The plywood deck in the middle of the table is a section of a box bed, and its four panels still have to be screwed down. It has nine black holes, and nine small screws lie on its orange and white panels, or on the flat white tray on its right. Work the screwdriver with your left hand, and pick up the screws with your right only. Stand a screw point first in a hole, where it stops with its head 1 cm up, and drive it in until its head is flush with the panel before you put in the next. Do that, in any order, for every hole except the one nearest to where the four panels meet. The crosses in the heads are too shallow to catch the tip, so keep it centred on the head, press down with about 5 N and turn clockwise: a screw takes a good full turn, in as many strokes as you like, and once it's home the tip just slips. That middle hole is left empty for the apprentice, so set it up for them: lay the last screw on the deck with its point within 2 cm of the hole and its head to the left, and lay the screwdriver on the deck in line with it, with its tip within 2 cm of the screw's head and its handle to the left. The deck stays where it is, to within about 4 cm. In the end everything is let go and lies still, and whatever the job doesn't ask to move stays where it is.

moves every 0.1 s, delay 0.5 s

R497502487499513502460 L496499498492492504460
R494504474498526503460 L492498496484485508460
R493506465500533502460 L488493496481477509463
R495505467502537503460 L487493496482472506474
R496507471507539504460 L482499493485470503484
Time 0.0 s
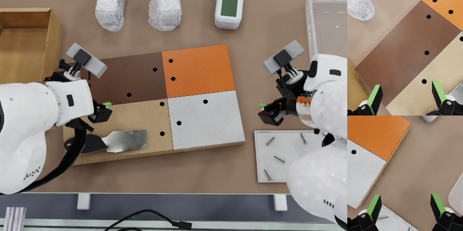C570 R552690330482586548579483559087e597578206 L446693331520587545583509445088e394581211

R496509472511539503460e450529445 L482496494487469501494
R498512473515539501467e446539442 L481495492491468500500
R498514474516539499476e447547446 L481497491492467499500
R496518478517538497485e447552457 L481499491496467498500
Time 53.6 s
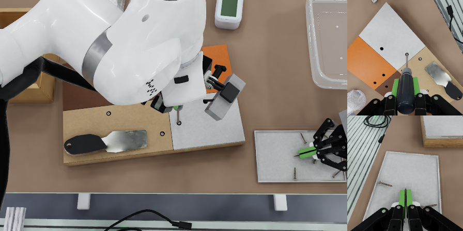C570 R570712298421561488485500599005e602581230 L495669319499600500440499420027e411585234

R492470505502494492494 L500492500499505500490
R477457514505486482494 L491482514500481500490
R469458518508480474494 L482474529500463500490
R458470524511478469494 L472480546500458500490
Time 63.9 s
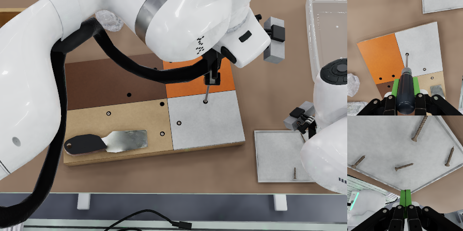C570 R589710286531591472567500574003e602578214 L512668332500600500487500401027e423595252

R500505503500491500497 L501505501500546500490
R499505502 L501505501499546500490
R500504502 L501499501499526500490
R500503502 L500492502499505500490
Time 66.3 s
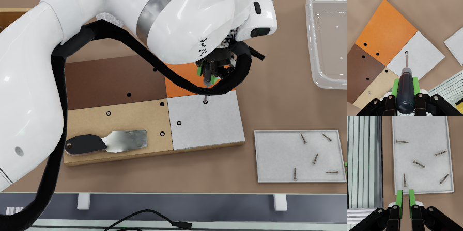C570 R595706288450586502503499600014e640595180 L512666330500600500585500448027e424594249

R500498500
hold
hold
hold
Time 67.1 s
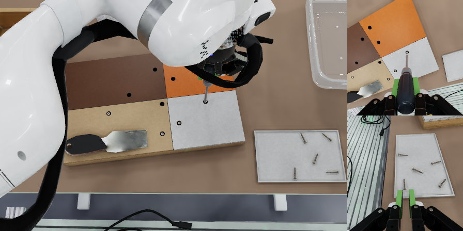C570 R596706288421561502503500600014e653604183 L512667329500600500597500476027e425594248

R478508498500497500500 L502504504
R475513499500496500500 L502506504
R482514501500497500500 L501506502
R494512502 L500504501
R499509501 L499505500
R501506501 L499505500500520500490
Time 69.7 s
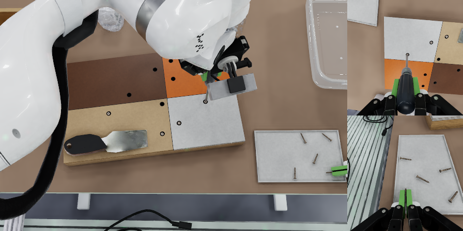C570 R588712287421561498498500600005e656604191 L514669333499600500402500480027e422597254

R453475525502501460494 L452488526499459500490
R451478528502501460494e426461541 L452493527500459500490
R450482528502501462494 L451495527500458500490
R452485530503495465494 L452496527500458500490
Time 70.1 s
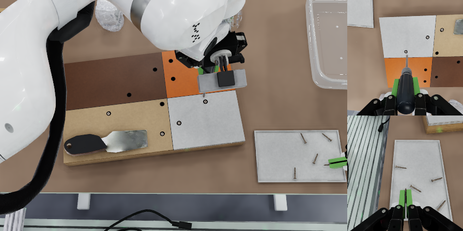C570 R582703291435576499497499600005e647598190 L510665336499600500403499474027e421597255

R454486531503488468494 L452497527500459500490
R453489529505484470494 L459499523500459500490
R450492530506482472494 L465499519500458500490
R449494529508479476494 L484500509500456500490
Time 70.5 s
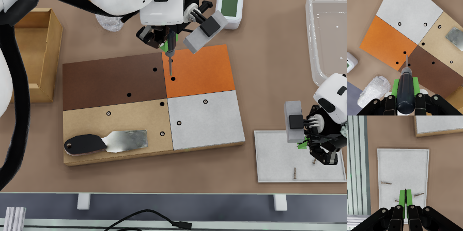C570 R563695301485599501496499600005e622583203 L489660349499600499438499421027e416594254

R450495530509478479494 L497499501500455500490
R450496531507474489495 L506500496500455501490
R450498532502472497495 L502500497500454501490
R452499535500470501494 L499500499500454500490
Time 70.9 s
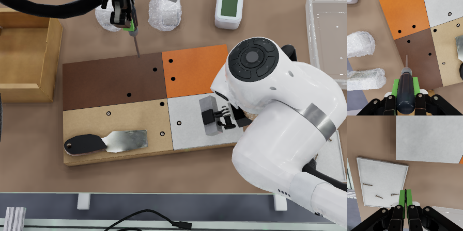C570 R542692314530595509475499597005e592580222 L469659360500600499497499400027e412594255

R452503534500468500495 L501500498500454500490
R450512531500466500495 L502500497500454501490
R453514531500466500494 L502500498500454501490
R469515524500479501495 L501500499500454500490
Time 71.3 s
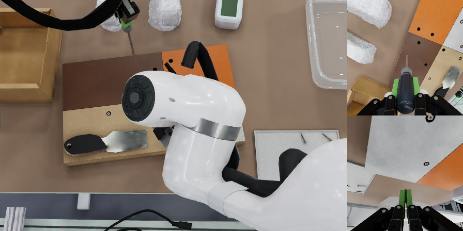C570 R520692327543584532440500580005e572586231 L467659361500600499561499421027e412594255

R481517514500491501495 L502500500500454500490
R491509505500497500495 L502500499500475500490
R496500502 L502500499500495500490
R502495501
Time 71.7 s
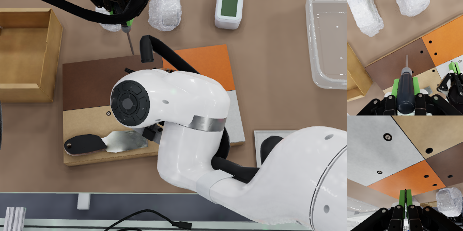C570 R499695341522584549409500541005e566591236 L468659360500600500598500480027e413594254

R501496500
R502498500
R501498500
R501498500
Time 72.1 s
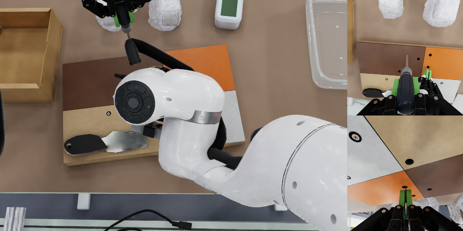C570 R492701346514585552404499527005e562595241 L469659360501600500596499528027e414594254

hold
hold
hold
R500502500 L500500501500480501490
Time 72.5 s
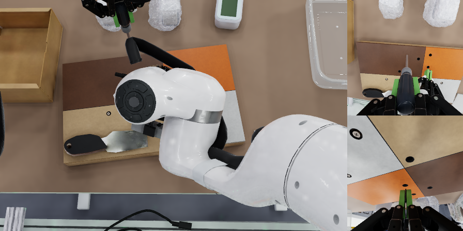C570 R492700346514584552404499527005e562594241 L469659360501600500596499528027e414594254

R500505500 L501500501500459501490
R500508500 L502500501500454501490
R499509501 L503500501500455500490
R499508501 L502500502500454500490
R500507501 L501499502500454500490
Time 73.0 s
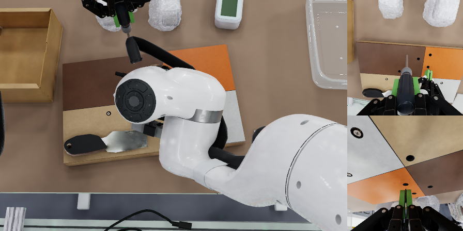C570 R492700346514584552404499527005e562594241 L469659360501600500594499534027e414594254

R500505501 L502500502500455501490
R500502501 L502500502500455500490
R500500501500500500514 L502500501500474500490
R500499500500500500510 L501499501500494500490
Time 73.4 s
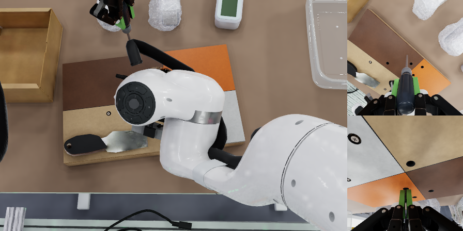C570 R492703346514584552404499528005e562595241 L469659360501600500551499586027e416594254

R500489500500500500509
R500480500
R520482491494505502500
R539492482487511504500
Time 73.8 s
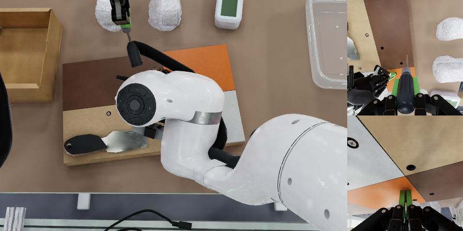C570 R492704346514584552404499528005e561595242 L470659361500600501490499599027e417595254

R554497477482515506500
R555494476480517508500
R555495473479519511500 L520501490
R556496475480521513500 L540502481
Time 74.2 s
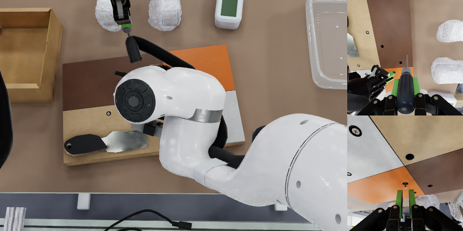C570 R493699346515585551404499529015e564593240 L470659361500600501487499599027e417595254

R557497476482522515500 L555504474
R555498476483522516500 L551506477
R554499476485523518500 L536512485
R554500477486524519500 L527517489
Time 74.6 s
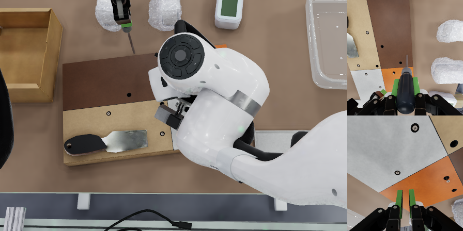C570 R515696337515596525415500552015e576587236 L471659361500600501487499599027e418595254

R554502478488526521500 L511512496
R555502478490527522500 L502503499
R554504479494527523500 L497497501
R552505479496528523500 L498498500
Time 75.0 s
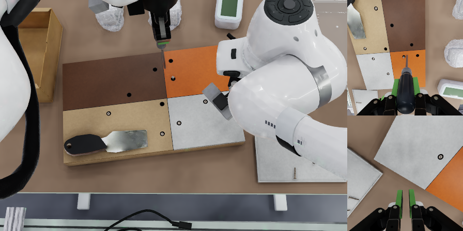C570 R539695326496600497438500578015e589581228 L491661351500600500487500599027e423596252

R549508481499529522500
R548510483501529521500e520502468
R542514485504530520500e516504470
R539518486505531519500
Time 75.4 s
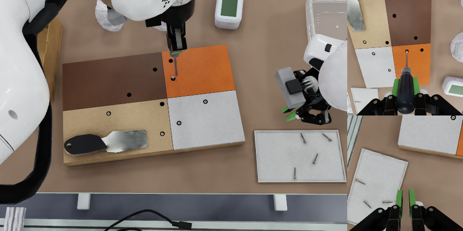C570 R562695317463592489474501597015e602579218 L496665349500600500487500599027e425597252

R525522490506527514500
R514522495506522510500
R504513500503511504500
R500505502
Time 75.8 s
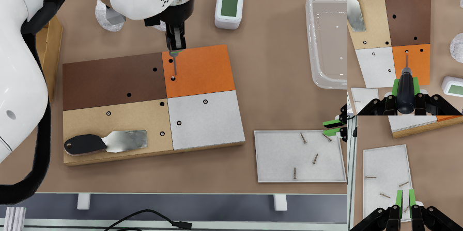C570 R583698309436576511518501598015e613580205 L496665349500600501487499599027e425596252

R500498503
hold
R501502499
hold
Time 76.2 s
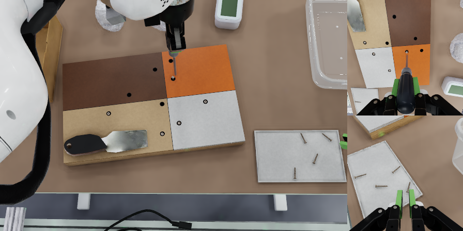C570 R593706305432561540551500586015e617581198 L496665349500600501487499599027e425596252

hold
hold
hold
R492504506 L497502499
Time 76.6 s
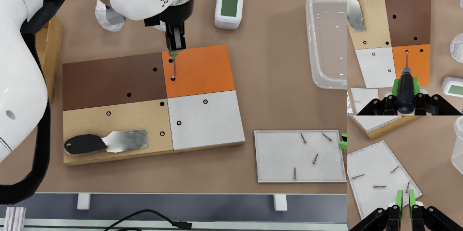C570 R593706305432561541552500586015e618581199 L496665349500600501487499599027e424596252

R484508511 L494505499
R484513512500499500500 L495506500
R490514509 L498505500
R497509505 L501504500
R499507502 L501504500
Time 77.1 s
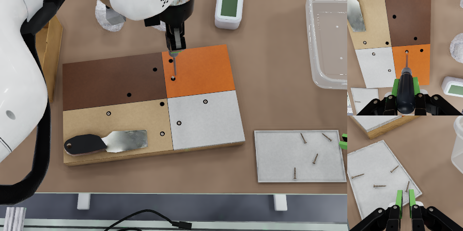C570 R593706305432561541552500586015e617581201 L496665349500600501487499599027e424596252

R500504501 L500505500500521500490
L500505499500541500490
R500501500499500499485 L499505499499546500490
R500501500499500499485 L499505500499546500490
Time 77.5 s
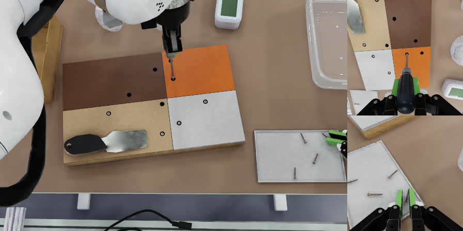C570 R588711309432561540551500586015e615580211 L494667348500600501487499599027e423595251

R500501500500500499487 L499505500499547500490
R499501499500500500494 L499505500499546500490
R499501499500500500494 L499505500500546500490
R499501499500500500494 L499505500500546500490
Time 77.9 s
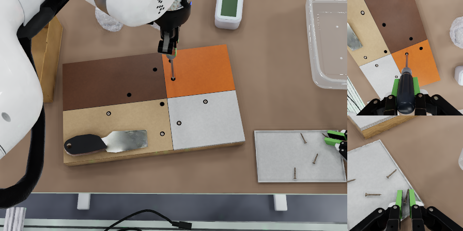C570 R588712309431560541551500586014e614580213 L494667348500600501526499596027e423595251

R495488501498497497494 L498505500500546500490
R490476503497494494494 L498505501499546500490
R479465512494487485494 L498505501499546500490
R472466516492481479494 L498505501499546500490
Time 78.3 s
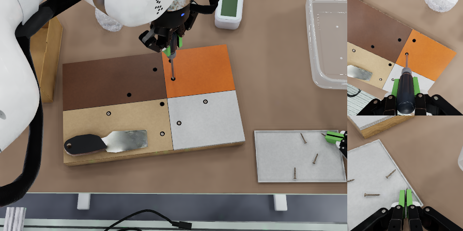C570 R588712310432561541551500586006e614580213 L494667347500600500583499556027e422595252

R461474521490478473494 L499505501499546500490
R459478523492479473494 L499505501500546500490
R459482522496480474494 L499505502500546500490
R457483522498480474494 L499505502499546500490
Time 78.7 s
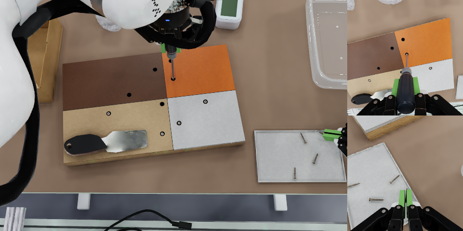C570 R584707310433567533544499590006e614580209 L493667347500600500599500488027e420595252

R454485522501480474494 L499505502499546500490
R452488523502480474494 L499505502499546500490
R462491519503485480494 L500505502499546500490
R474493515503489486494 L500505502499546500490
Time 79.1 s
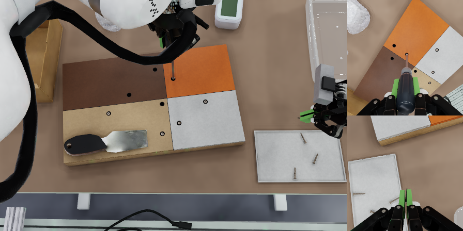C570 R567697318456590506512499599006e606579212 L492668347500600500568500426027e419595253

R492494509502495494494 L500505502499547500490
R500495504 L500505502499547500490
R503497502 L501505502499546500490
R502497501 L501505502499546500490
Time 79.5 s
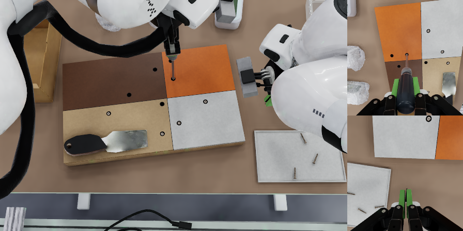C570 R547693326491600499480499598006e594580223 L492668348500600500503500400027e418595254

R501497501 L501505502499546500490
R501497501 L501505502499546500490
R501498501 L501499502499525500490
L500492501499505500490
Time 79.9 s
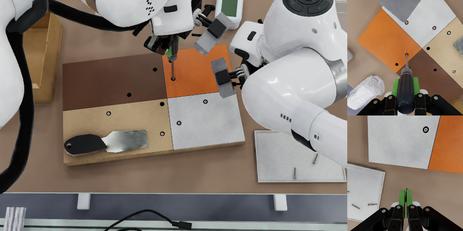C570 R542692329500600500473500596006e590581228 L492668349499600500437500422027e417595255

L500492500500480500490
L499496499500460500490
L500502498500454500490
L501503498499454499490
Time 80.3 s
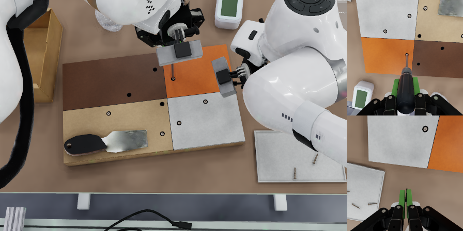C570 R542691329499600500473500596006e590581228 L493668349499600500403499476027e416596256

L500500498500454499490
L500499498500454500490
L500500497500454500490
L501501497499454500490
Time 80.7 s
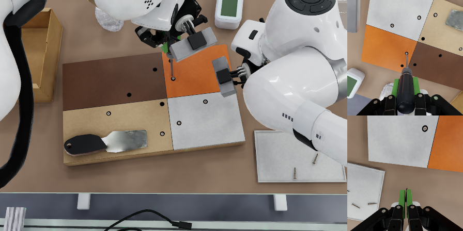C570 R543691329499600500474500596006e590581228 L492666349499600500419499442027e416595256

L500501498500454500490
L501500498500454500490
L502500497500454500490
L500500498500454500490
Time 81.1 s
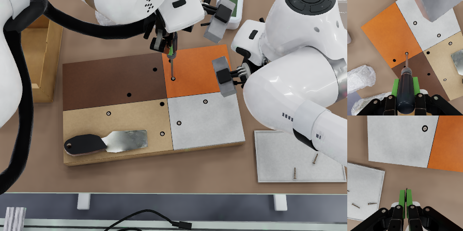C570 R543691329499600500474500596006e590581228 L492666348500600500476500403027e417595254

L500501498500454500490
L502500498500454499490
L502500498500454499490
L501500498500454500490
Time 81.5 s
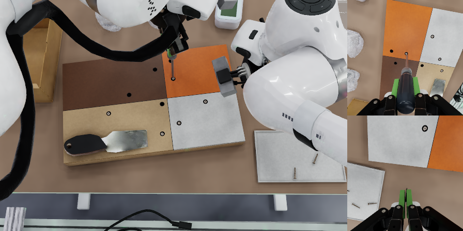C570 R543691329500600500474500596006e590581228 L492666347500600499545500411027e418594253

L501501498499475500490
L501500499499495500490
hold
hold
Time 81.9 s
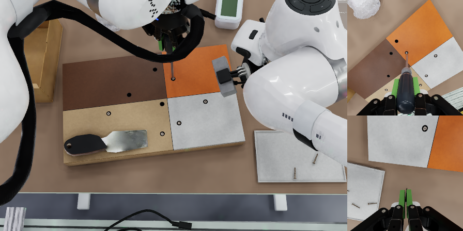C570 R543691329500600500474500596006e590581228 L492666346501600500593499462027e419594251

hold
hold
hold
hold
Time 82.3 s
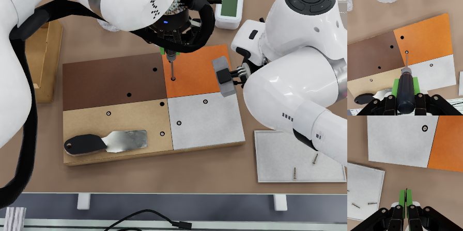C570 R543691329500600500474500596006e590581228 L493667346500600500600500492027e420594251

hold
hold
L501502502
L502504505
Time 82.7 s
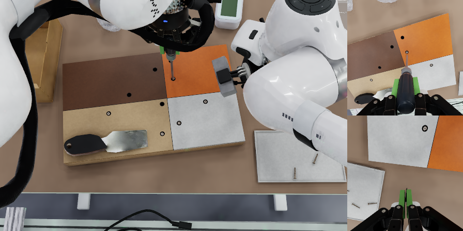C570 R543691329500600500474500596006e590581228 L493667346500600499600499492027e420594251

L501506504
L500506502
L500504500
L500504500
L499505500501520500490
L499505500501541500490
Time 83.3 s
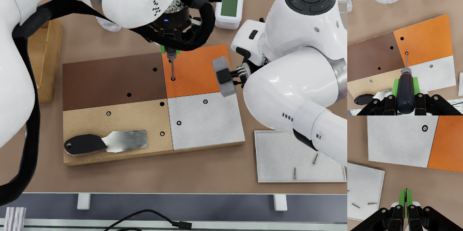C570 R543691329500600500474500596006e590581228 L493668347500600499600499492027e421595252

L498505500500546500490
L498505501500546500490
L499505502500546500490
L499505502500546500490
